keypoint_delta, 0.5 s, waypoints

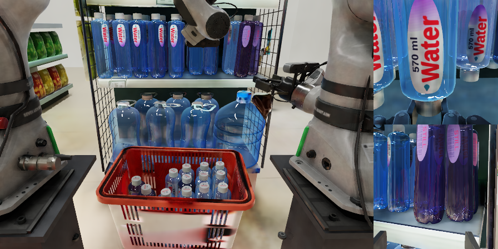R 288 177 873, -42 -11 90, 91 0 42, 89. L 38 -41 1020, -13 -11 98, -99 1 -13, 30. Camera 735, 0 39 92, 100 -1 0

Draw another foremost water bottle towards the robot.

R500500500504500502496500498 L500495500530498503471499496
